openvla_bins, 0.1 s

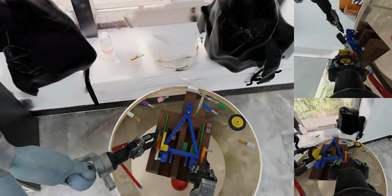R 196 219 1038, 19 -40 90, 97 23 -11, 21. L 33 147 1092, 87 -41 29, -4 53 85, 72. Camera 1232, 0 -40 -92

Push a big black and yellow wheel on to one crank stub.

128 129 125 128 128 128 53 128 128 128 128 128 128 164
